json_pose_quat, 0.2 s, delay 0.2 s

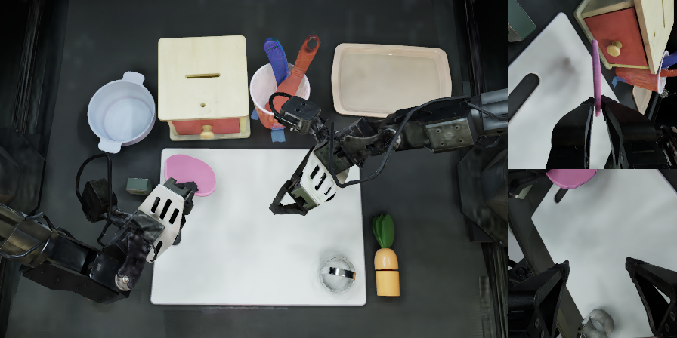R -31 -58 98, -20 62 -76, 70 -46 -55, 61. L -22 93 88, 72 -29 -63, 51 -41 76, 5. Camera -192 -12 826, 27 1 -96, 1 -100 0
{"right": {"position": [-0.031, -0.058, 0.098], "rotation": [0.342, -0.853, -0.393, -0.041], "gripper": 0.061}, "left": {"position": [-0.022, 0.093, 0.088], "rotation": [0.329, 0.795, 0.431, 0.273], "gripper": 0.005}}

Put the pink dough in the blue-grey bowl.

{"right": {"position": [-0.032, -0.056, 0.109], "rotation": [0.370, -0.795, -0.475, -0.074]}, "left": {"position": [-0.006, 0.146, 0.104], "rotation": [0.303, 0.757, 0.521, 0.252], "gripper": 0.000}}
